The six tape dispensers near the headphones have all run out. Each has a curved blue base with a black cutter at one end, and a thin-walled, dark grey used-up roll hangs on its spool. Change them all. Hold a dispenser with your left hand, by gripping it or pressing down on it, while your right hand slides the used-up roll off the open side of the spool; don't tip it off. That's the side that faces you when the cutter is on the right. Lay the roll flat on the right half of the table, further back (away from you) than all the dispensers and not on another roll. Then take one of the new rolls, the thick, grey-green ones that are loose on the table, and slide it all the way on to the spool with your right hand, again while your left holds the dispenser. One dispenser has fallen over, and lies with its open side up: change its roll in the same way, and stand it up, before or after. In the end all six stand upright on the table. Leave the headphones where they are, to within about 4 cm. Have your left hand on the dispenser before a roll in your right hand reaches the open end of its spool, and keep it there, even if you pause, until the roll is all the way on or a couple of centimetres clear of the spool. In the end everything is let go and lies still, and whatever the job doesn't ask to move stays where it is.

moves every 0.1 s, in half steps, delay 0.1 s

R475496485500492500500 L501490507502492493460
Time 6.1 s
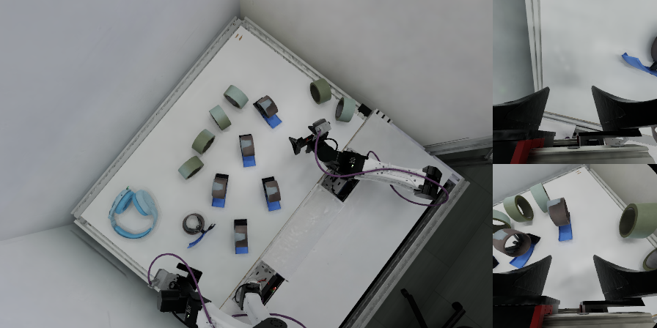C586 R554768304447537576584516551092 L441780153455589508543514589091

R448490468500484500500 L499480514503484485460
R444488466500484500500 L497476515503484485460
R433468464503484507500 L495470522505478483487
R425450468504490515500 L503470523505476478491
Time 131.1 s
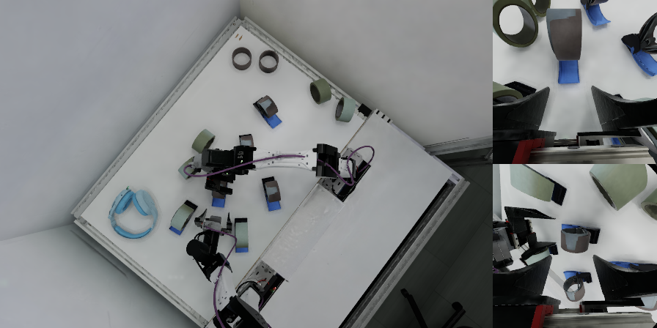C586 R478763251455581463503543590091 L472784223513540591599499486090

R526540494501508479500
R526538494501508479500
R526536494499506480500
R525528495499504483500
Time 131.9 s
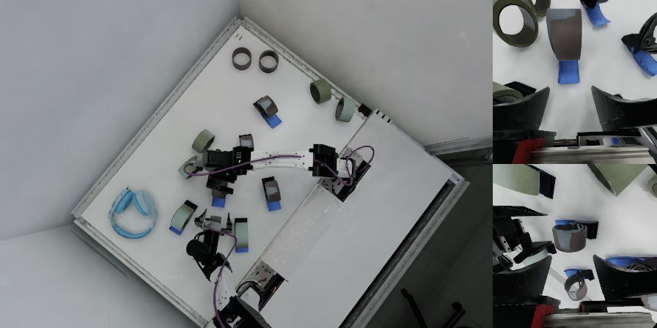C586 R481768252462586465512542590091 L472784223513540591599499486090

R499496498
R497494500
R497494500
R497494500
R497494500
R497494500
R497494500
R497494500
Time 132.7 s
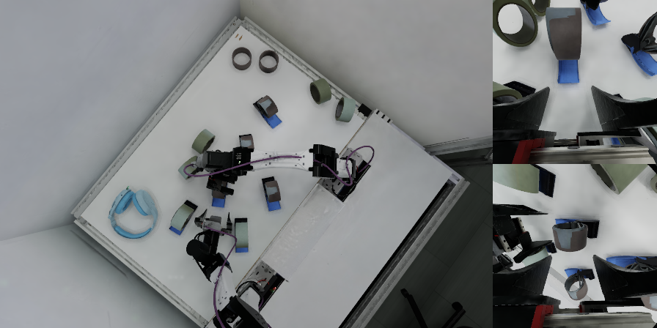C586 R481768251462586465512542590091 L473784223513540591599498486090

R497494500
R497496500
R497496500
R497496500
R497496500
R497496500
R493502495 L498504510500498500500
R491510492 L497510518501496502500
R486518489500498503500 L496518527
R483522485 L495524532
R484524490 L494518528
R488524494 L490510529501496504500
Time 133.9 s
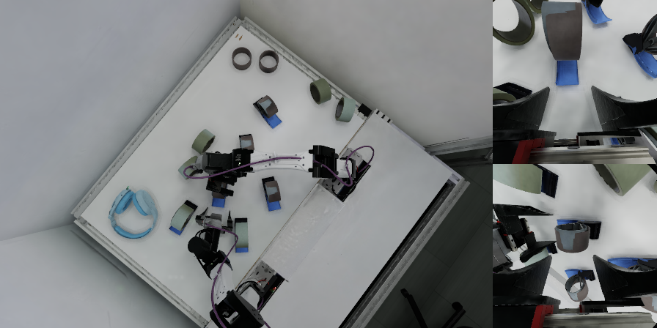C586 R481768250462585465510542590091 L474787225514541590599496486090

R490520498 L484504528503496507500
R492516499 L487508529504496505500
R493516501 L489510522503496503500
R494516499 L492510519
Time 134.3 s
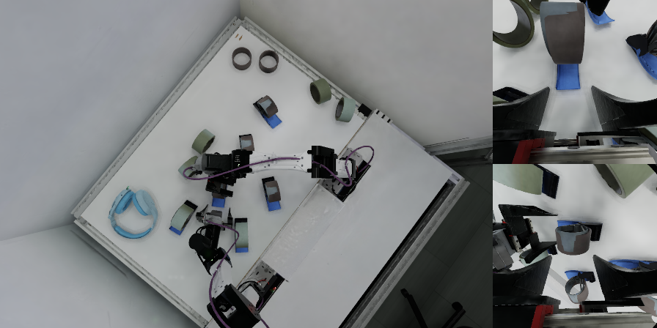C586 R480769249461585465510542590091 L473789228513541590599497487090

R494516499 L490506523502496506500
R497512500 L491508528502496506500
R500506500 L492508522
L490506516
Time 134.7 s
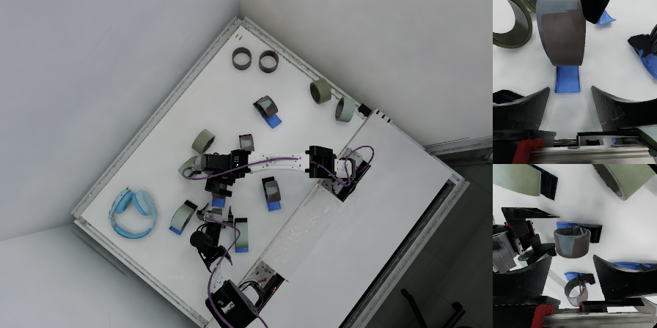C586 R479771249461585465510542590091 L474790229513541590599497487090

L489502512
L490500510
L490502510
L492502509
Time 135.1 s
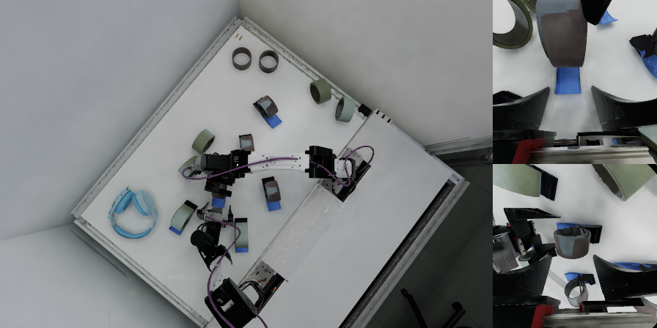C586 R479771249461585465510542590091 L473790230512540591599498487090

L492502509
L497500505501498502481
L497498503501500502481
L498500501500500500485
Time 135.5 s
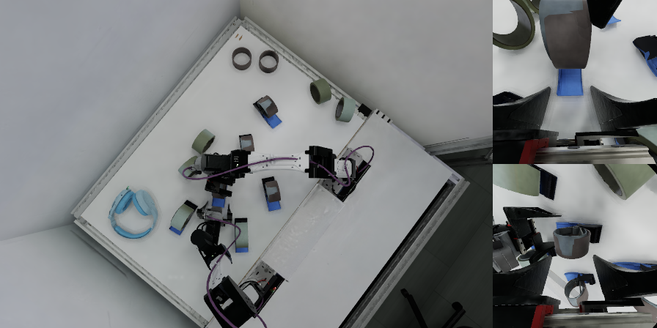C586 R479771249461585465511542590091 L472790231511540591599499489079

hold
hold
hold
hold
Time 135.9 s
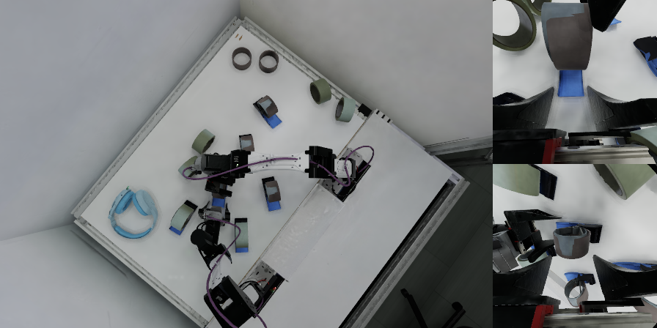C586 R479771249461585465511542590091 L472790231511540591599500489071

L502502499499500498460
L502502499499500498460
L502502499499500498470
L502502499500500500476
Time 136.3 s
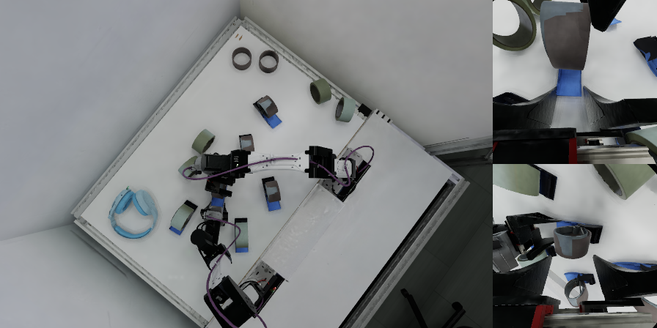C586 R479771249461585465511542590091 L472790231511540591599499489055

L502502499500500500476
L502502499500500500476
hold
hold
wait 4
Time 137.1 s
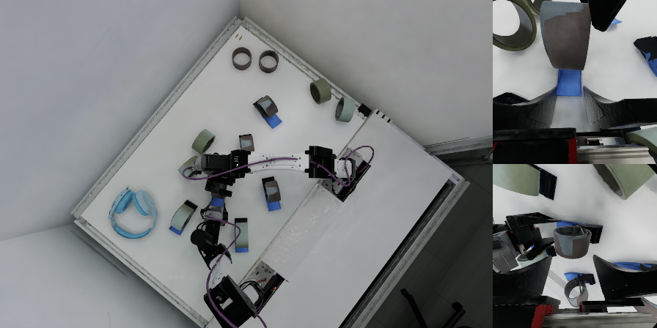C586 R479771249461585465511542590091 L472790232511540591599500489055

hold
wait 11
R495510494500506500500
R491522489500512500500
R485532484501512502500
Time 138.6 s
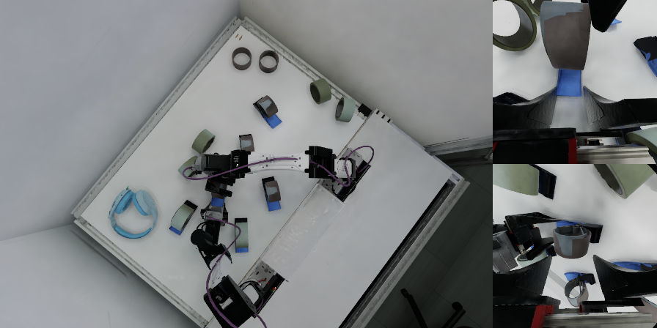C586 R480772249462586465512542590091 L472790232510540591599500489055

R473534483501508504500
R462532485499506508500
R456538487499504508500
R464540493499504506500
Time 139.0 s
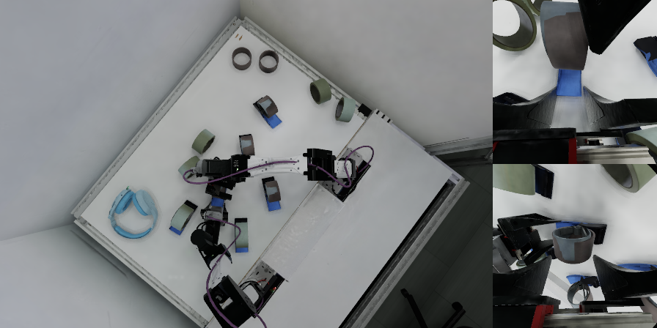C586 R479775246461586467515542590091 L472790232510540591599500489055

R473538496
R479526499
R482516499
R483516498
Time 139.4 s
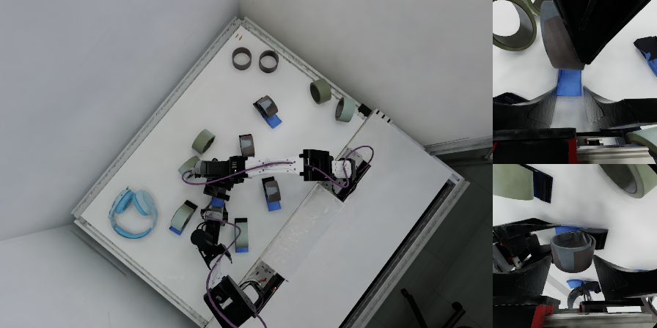C586 R477778245460586467516542589091 L472790232510540591599500489055

R484518500
R487518500501500502486
R492516499500500500486
R494506499500500500490
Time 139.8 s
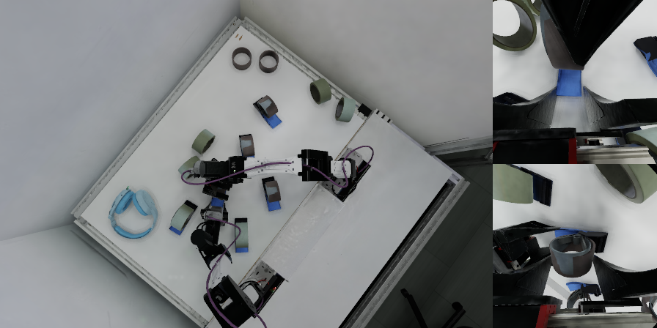C586 R476780245459585467516542589085 L472790232510540591599500489055

R496502498
R497502500
R497502500
R497502500500500500506
R497502500
R519490495500500503500
R539478491499500506500
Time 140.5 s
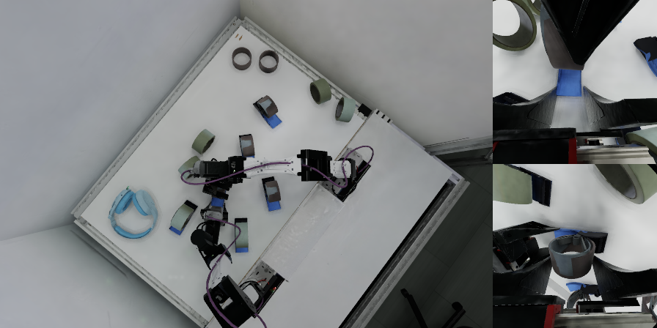C586 R476780245460585467516542589082 L472790232510540591599500489055

R562480488
R584482483
R591476483
R588472485
